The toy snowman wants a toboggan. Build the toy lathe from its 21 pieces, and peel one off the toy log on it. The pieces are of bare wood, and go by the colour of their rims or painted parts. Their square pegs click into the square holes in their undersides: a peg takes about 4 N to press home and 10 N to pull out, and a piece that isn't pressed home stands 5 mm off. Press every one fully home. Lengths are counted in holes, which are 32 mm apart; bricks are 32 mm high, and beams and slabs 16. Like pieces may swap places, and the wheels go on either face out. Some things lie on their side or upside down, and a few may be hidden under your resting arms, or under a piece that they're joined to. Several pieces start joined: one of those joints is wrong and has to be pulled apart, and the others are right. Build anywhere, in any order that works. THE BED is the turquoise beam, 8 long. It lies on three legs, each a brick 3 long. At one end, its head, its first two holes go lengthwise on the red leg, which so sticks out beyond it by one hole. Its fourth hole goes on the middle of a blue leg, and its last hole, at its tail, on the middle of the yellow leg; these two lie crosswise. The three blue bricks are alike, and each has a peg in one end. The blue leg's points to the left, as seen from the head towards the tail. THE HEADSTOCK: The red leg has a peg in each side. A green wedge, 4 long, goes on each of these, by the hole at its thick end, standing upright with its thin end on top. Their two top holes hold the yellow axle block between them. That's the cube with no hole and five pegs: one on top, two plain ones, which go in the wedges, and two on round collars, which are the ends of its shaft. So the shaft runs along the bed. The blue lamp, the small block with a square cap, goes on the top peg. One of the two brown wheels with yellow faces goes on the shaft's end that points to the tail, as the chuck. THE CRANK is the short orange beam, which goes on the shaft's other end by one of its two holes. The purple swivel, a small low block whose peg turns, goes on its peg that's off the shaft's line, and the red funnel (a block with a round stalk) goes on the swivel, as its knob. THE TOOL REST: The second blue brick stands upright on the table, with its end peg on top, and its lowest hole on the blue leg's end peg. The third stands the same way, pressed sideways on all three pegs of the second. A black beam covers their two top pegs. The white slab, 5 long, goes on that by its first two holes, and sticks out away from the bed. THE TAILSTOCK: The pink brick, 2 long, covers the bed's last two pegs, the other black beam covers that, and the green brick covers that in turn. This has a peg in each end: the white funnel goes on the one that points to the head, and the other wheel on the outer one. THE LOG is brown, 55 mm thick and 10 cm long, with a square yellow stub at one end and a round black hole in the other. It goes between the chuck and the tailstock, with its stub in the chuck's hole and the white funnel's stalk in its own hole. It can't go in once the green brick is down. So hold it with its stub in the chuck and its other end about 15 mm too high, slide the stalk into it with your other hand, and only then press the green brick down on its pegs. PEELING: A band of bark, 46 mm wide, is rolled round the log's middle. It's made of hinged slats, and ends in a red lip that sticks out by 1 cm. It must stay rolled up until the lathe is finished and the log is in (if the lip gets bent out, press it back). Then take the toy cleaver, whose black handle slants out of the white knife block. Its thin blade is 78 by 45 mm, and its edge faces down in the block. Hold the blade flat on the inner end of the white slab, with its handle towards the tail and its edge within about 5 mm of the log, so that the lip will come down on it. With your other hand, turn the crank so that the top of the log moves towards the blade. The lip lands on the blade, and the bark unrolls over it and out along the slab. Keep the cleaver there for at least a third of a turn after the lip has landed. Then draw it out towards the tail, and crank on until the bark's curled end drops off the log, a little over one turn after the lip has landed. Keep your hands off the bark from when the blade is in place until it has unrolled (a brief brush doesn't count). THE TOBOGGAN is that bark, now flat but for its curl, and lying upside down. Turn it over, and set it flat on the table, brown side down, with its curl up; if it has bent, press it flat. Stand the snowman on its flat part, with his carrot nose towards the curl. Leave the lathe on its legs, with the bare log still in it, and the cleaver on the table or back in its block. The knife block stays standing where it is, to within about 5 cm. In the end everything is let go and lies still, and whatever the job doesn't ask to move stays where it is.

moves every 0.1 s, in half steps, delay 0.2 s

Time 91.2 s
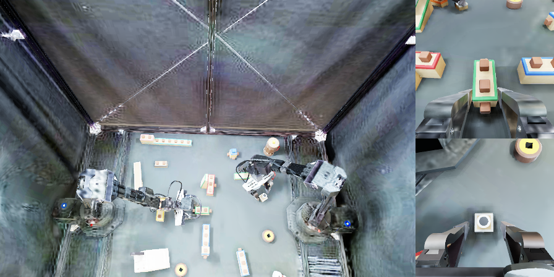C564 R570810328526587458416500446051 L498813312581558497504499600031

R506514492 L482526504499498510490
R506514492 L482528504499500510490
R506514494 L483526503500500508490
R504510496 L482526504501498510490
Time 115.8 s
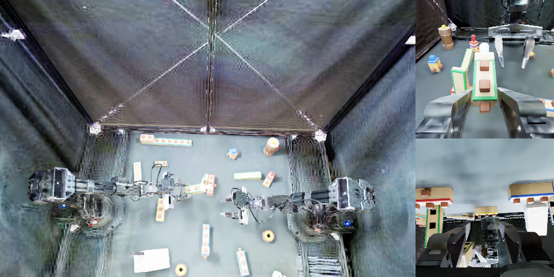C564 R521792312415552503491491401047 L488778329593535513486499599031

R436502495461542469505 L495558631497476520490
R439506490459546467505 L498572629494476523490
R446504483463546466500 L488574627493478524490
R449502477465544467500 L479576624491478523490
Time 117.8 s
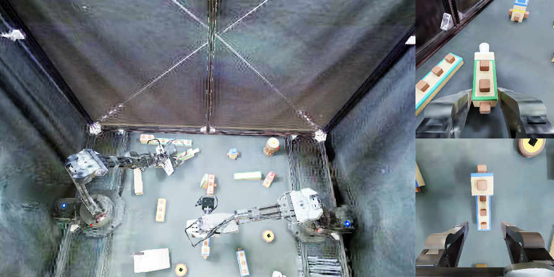C564 R504791285498600499400498507051 L476809377571560537454499589031

L508486509
L508486509
L510486510
L510486510
L510486510
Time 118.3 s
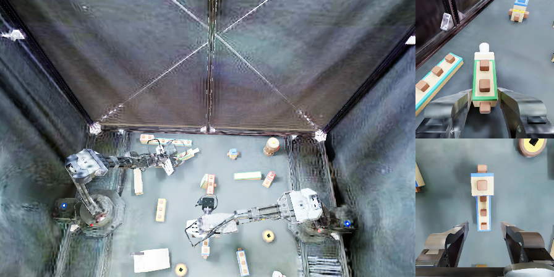C564 R504792285499600500400499507051 L476809377571560537454499589031

L510486510
R496498499 L510486507
L507488507
L506492506
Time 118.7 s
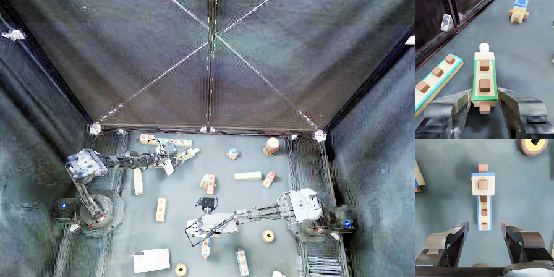C564 R504792285499600500400499507051 L476809377571560537454499589031

R497496500 L504492504
R497496500 L504494504
R497496500 L504492504
R497496500 L504494504
R497496500 L504492504
R497496500 L504494504
R499496499 L504492504
R499496499 L504494504
L504494504
R499496499 L504494504
L504494504
L504494504
L503494503
L504494504
L503500506
L503506506
L501504507
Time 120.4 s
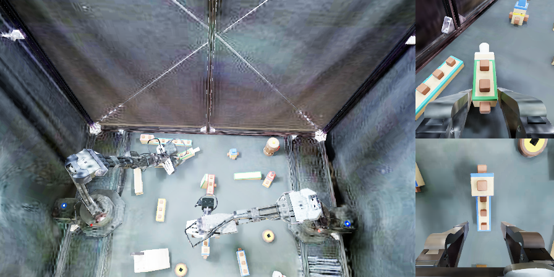C564 R504792285499600500400499507051 L477809377571559537454499589031

L501508507
L501510507
L500506508
L501504507
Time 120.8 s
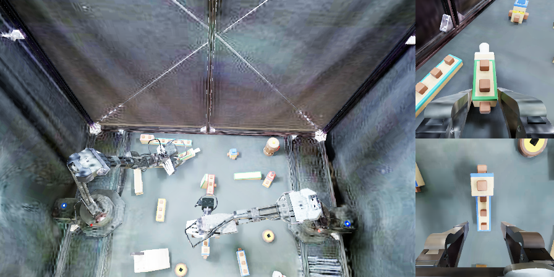C564 R504792285499600500400499507051 L477810377572559537455499589031

L501504507
L501506507
L501506507
L501506507
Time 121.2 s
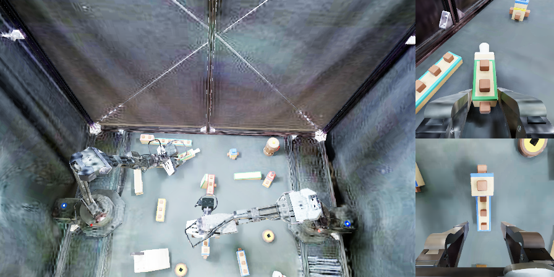C564 R504792285499600500400499507051 L477812377572559537455499589031

L501504507
L500508506
L499510504
L500500500
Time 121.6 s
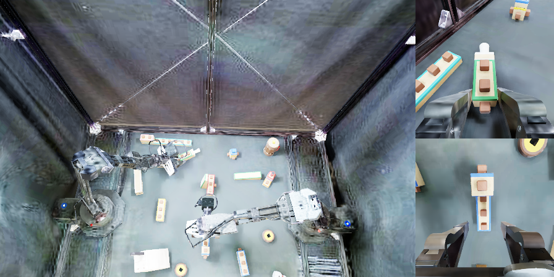C564 R504792285499600500400499507051 L478813378572558537455499589031

L500500500500500500490
L500498500
hold
L500498500500500500517
L497500500500500500517
L499498501500500500514
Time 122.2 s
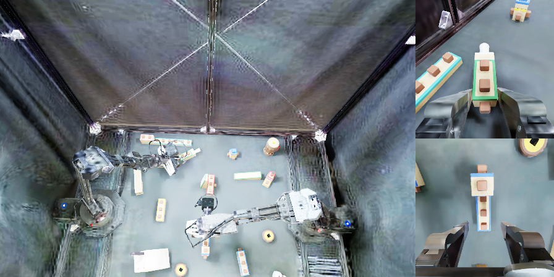C564 R504792285499600500400499507051 L478813378573558538455499589031

hold
hold
hold
hold
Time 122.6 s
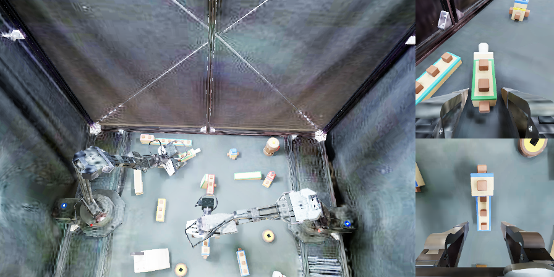C564 R504792285499600500400499507051 L478813378573558537455499589046

R500516500 L487492496
R500532500 L480482491
R504552499 L462468481
R507566499 L448458476
R507558501 L461442474504500504500
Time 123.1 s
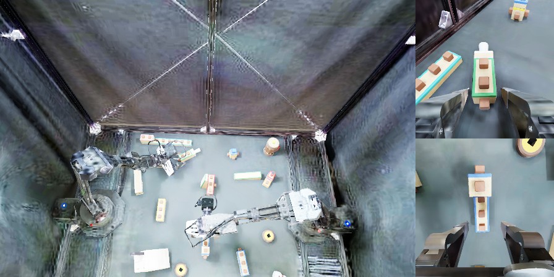C564 R503794285497600500400497507051 L476812377573558537455499589046

R507550501 L478430474510500510500
R508540500 L506418469511502514500
R508534500 L526414463511504517500
R508526500 L536404456508506514500
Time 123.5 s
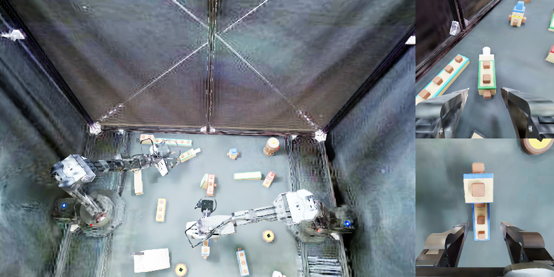C564 R503801285497600500400497507051 L470801374570559540454495588046

R508520500 L536396451508506511500
R508516500 L527392439504508510500
R508516500 L519390431501508510500
R508514500 L508390414496510507500
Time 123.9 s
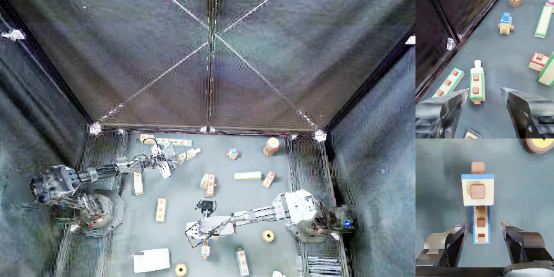C564 R503803285497600500400497507051 L474786366565564541457485589046

R508514500 L498390404493512507500
R508514500 L485394397491516508500
R508514500 L474398394491518508500
R506510500 L461404392490520507500
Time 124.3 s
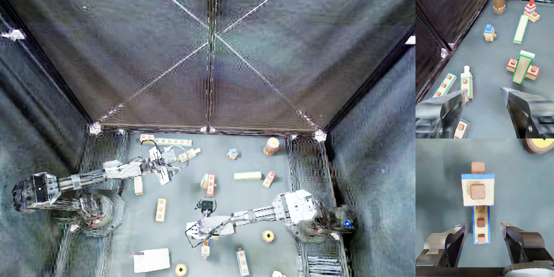C564 R503803285497600500400497507051 L474768352562569536463485592046

R506510500 L451410391489522508500
R506508500 L438416395489526508500
R504508501 L430420395487528510500
R506508500 L423430405489528511500
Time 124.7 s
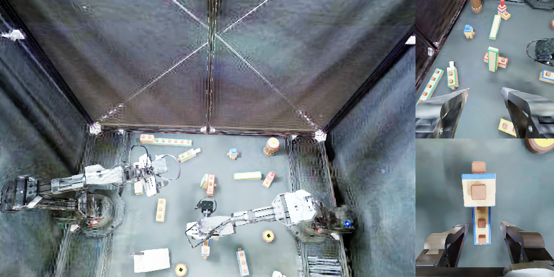C564 R503803285498600500400498507051 L466753333562575524474490596046

R506508500 L420436410490530510500
R507510501 L423448427491528508500
R506508500 L430456440494526508500
R504508501 L445468456496520507500
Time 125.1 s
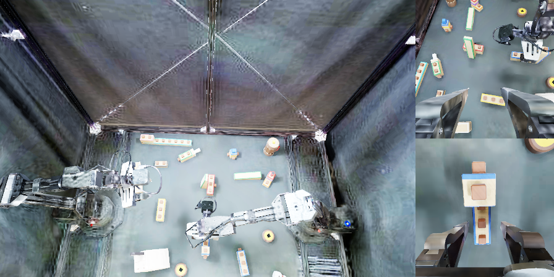C564 R503804285498600500400498507051 L452741317560580509490496599046

R506508500 L456476464497518506500
R504508501 L478486480499512504500
R506508500 L493492490500506503500
R504508501 L504494496
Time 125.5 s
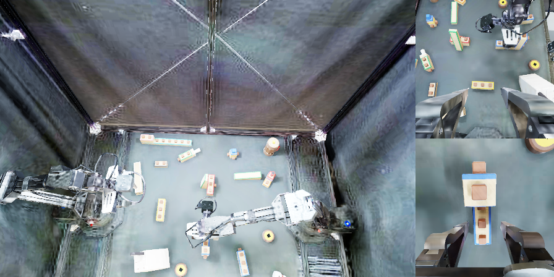C564 R503804285498600500400498507051 L442736310557582500501499600046

R504506501 L506496497
R506508500 L506498497
R504508501 L509496497
R506508500 L507498496
R504506501 L506498497
R504506501 L506498497
R504506501 L507498499
R504506501 L507498499
R504506501 L507498496
R503506500 L507498499
R503504500 L507498496
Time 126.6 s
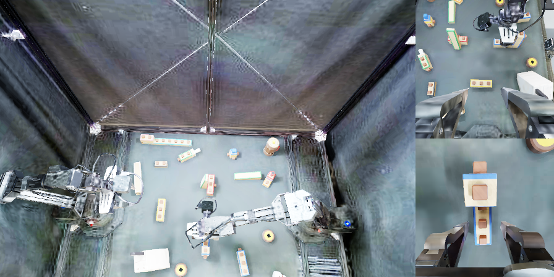C564 R503804285498600500400498507051 L441736310557582499502500600046

L507498499
L507498496
L509496497
L507498499
L506498497
L507498499
L506498497
L506498497
L507498499
L507498499
L507498499
R500508500 L507498499
R500516500 L507498499
R500526500 L506500497
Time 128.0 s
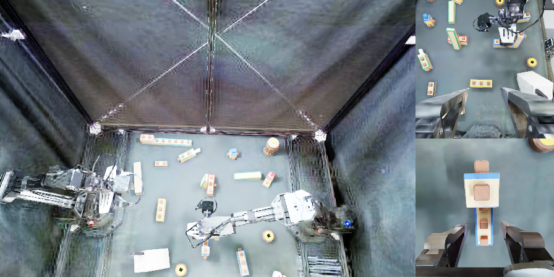C564 R504805285499600500400499507051 L441736310557582499502500600046

R503530500 L506500497
R501526499 L504500499
R501522499
R501520499 L504502499
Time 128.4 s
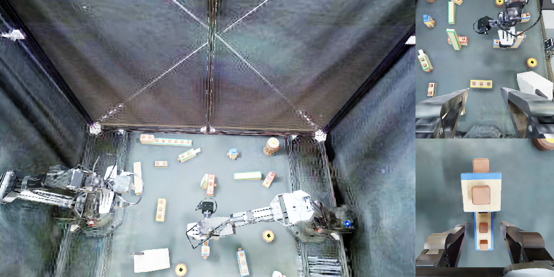C564 R504808285499600500400499507051 L441735309557582499502500600046

R503522500
R501514499
R503516500 L503500497
R501516499 L503500497
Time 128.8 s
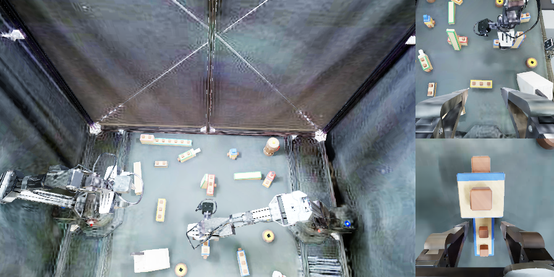C564 R504811285498600500400498507051 L441735309557582499502500600046

R501512499
R501508499
R503506500
R503504500
